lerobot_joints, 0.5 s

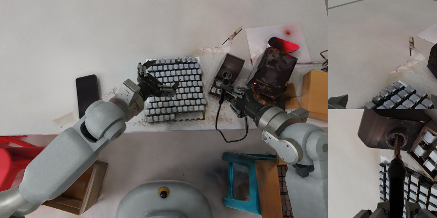R joints -65 57 26 114 142 1 61, 519 -194 129, 64 43 -64, -70 -2 -71, 19. L joints 38 -56 17 -99 -47 36 -7, 590 -25 121, 66 -57 -50, -65 -76 0, 102. Camera 302 2 852, 21 -1 -98, -3 -100 1
{"right_j1.pos": -65.4, "right_j2.pos": 56.8, "right_j3.pos": 25.8, "right_j4.pos": 113.6, "right_j5.pos": 141.9, "right_j6.pos": 0.7, "right_j7.pos": 60.9, "right_grip.pos": 19, "left_j1.pos": 38.5, "left_j2.pos": -55.9, "left_j3.pos": 17.4, "left_j4.pos": -99.0, "left_j5.pos": -47.4, "left_j6.pos": 35.9, "left_j7.pos": -6.8, "left_grip.pos": 100}

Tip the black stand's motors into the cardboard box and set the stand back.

{"right_j1.pos": -68.9, "right_j2.pos": 55.1, "right_j3.pos": 28.6, "right_j4.pos": 122.5, "right_j5.pos": 142.6, "right_j6.pos": 4.9, "right_j7.pos": 64.5, "right_grip.pos": 0, "left_j1.pos": 35.3, "left_j2.pos": -54.4, "left_j3.pos": 22.5, "left_j4.pos": -99.2, "left_j5.pos": -52.1, "left_j6.pos": 33.5, "left_j7.pos": -10.4, "left_grip.pos": 100}
